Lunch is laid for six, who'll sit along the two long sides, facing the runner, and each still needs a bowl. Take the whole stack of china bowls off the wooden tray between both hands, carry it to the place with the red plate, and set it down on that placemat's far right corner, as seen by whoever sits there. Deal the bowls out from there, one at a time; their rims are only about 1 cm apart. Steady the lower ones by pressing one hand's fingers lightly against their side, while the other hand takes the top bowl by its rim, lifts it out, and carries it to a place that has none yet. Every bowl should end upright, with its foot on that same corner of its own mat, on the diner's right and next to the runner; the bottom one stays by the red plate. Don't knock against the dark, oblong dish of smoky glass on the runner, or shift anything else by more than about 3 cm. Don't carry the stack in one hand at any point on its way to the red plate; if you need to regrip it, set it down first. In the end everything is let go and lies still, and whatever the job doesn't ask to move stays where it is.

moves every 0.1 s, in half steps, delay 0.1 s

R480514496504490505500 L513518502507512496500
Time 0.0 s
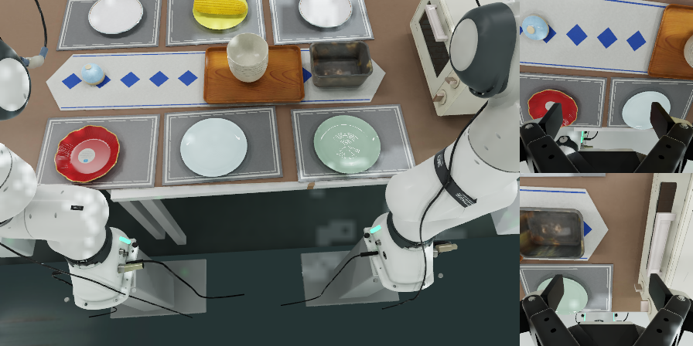C565 R596661451503599485600498508087e597600343 L419651434508598483599495513088e396600329

R458526494507480510500 L528534502513522489500
R438540488511470515495 L542552501520532485495
R422546479514464519495 L550560492523538480495
R417544470517462520493 L553562481527540479492
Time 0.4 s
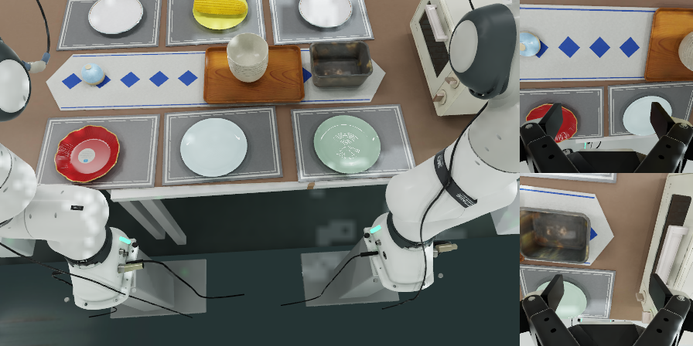C565 R590666453500599489598502519082e597599341 L423658438511599489599489500083e396599327

R416542462517460522500 L551558475529542478500
R418540459517460522495 L550556472529542478494
R420540460517460522500 L550556472529542478500
R421542462517462522495 L550556473529542478495
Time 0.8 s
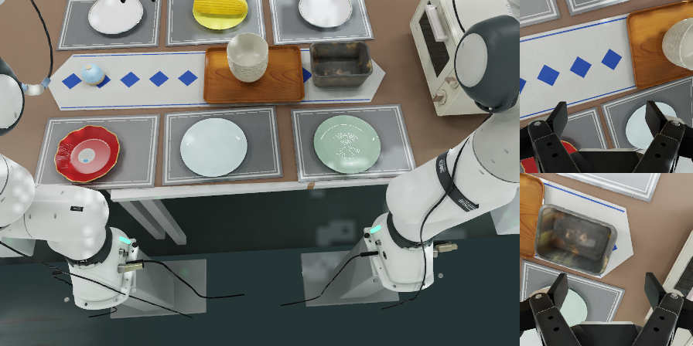C565 R577673451493600496592508539077e597598336 L431668438520598498595480476077e396598322

R420542465517462522500 L550558478529542478500
R420542465517462522495 L550556480529542478495
R420542467517460522500 L548556480529540478500
R422542466517460522495 L548554480529540478494
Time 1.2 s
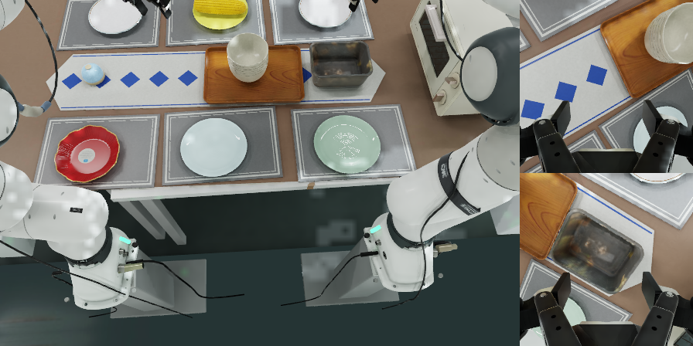C565 R564682448482598501579514560072e597597331 L441679438532595505583475450072e396598318

R422540466517462520500 L548552480531540478500
R423538468517462520495 L547550483531542478494
R421538469517462522500 L547550483531542480500
R421538469517462522495 L546550485529540480495
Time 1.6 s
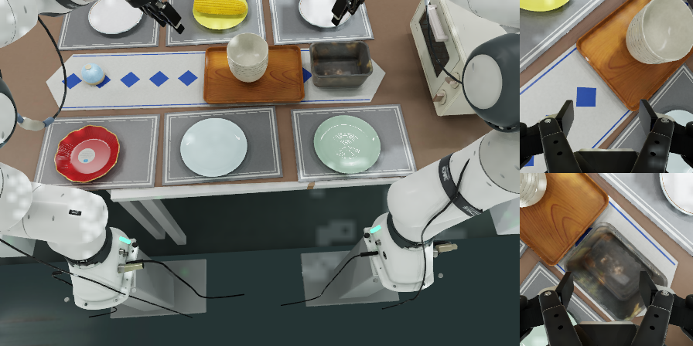C565 R552689446472596504564516576067e596597330 L448689437544589510567475430066e396598318

R423538470517462522500 L549550489529540480500
R423538470517462520495 L551554494529540478495
R423538474517462520500 L551560501529540478500
R424542478517462520495 L550568505527540481500
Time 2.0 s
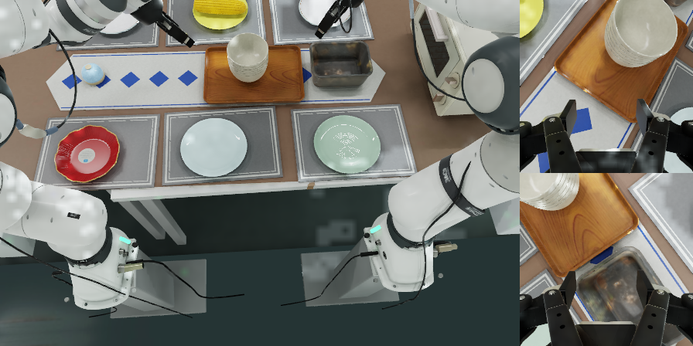C565 R542695443463593504548515587062e596597330 L455696435555583511550478416061e396598320

R423546483517462520500 L551574507527540481500
R427556488517462520500 L551576509527540481500
R428562491516464518500 L551578509528538483500
R435570493516464518500 L547580510526536483500
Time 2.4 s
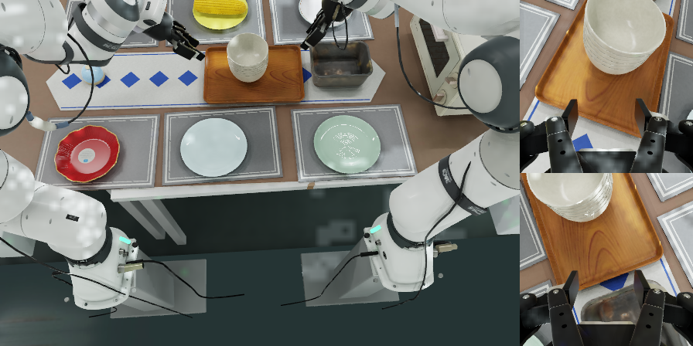C565 R529703439452588503525511596060e593598334 L463709434566575508526487404061e399600329

R438572497516466516500 L546578513524534484500
R458552499512476511500 L535552516517522488500
R465550503510480512500 L533544519515520489500
R467544502510482512500 L535534518515520489500
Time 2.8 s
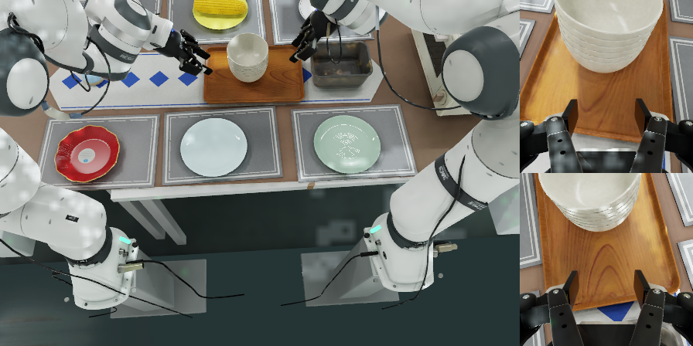C565 R524712438447585500512507599060e590599339 L466719435570571505514494401061e401603337

R468540504510482512500 L536532516515520487500
R475532506507486508500 L531522513511514488500
R475528508506488506500 L525510511508508491500
R474522510506490506500 L518500511505504494500
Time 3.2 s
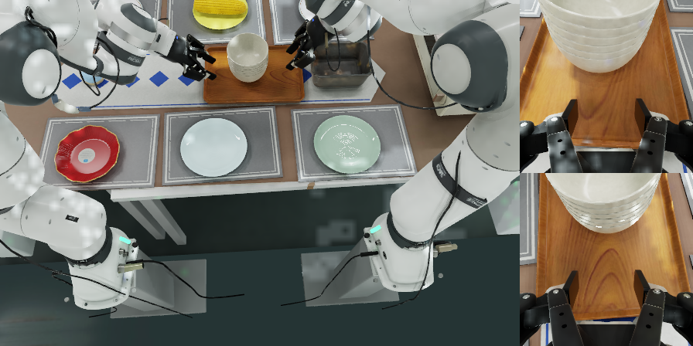C565 R521718437444583498503505600060e588600343 L469725435573569503506498400061e403605342

R474520510507492508500 L516490510505502494500
R476518510507492508500 L514488510505502494500
R478518511506492506500 L513488508503502495500
R478518511504494507500 L510492505
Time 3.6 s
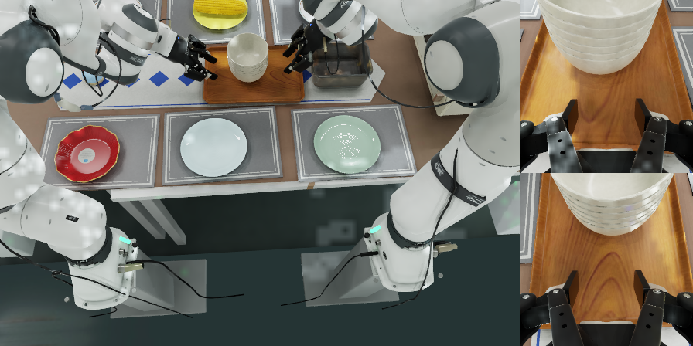C565 R519721437442582497498502600060e586601346 L470724436574568503505499400061e403605343

R479518513504494507500 L508496504
R481516512504494505500 L505500503
R483510512504496505500
R485504511 L498504501
